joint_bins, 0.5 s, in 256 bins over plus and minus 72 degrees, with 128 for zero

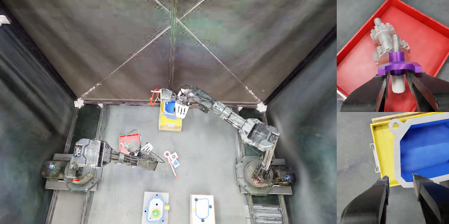R joints -36 20 -22 10 74 -29, 285 -24 219, 6 35 -94, 99 -17 1, 24. L joints 3 26 22 33 86 -154, 124 206 43, 51 57 -64, 75 -66 1, 16. Camera -167 16 1135, 44 0 -90, 2 -100 1

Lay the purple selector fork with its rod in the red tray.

128 128 128 128 128 128 83 128 130 128 128 126 127 0
